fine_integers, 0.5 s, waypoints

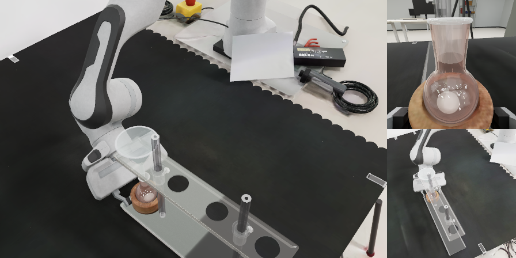R 631 171 34, 13 86 -50, 99 -16 -2, 74. Camera 949 618 813, -51 -46 -72, -67 75 0
63090,17118,3397,-17304,-14598,-9859,7395

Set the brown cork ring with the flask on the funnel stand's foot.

63276,17117,2863,-17303,-14618,-9895,6923
